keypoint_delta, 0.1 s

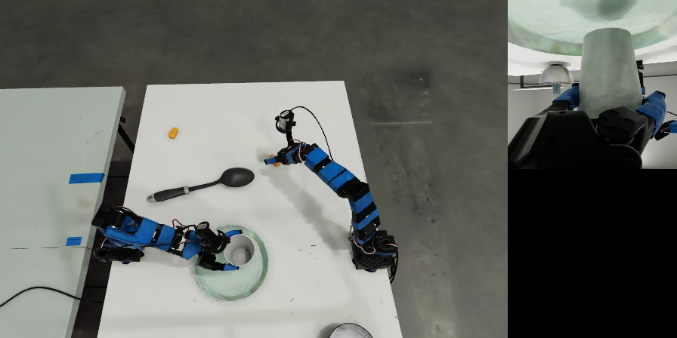R 75 775 467, -37 80 47, 82 4 57, 54. L -50 747 147, 86 46 -21, 26 -5 96, 73. Camera 844, 0 88 47, 100 1 0

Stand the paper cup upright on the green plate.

R504502506507503501499500496 L499499496499501496501500505
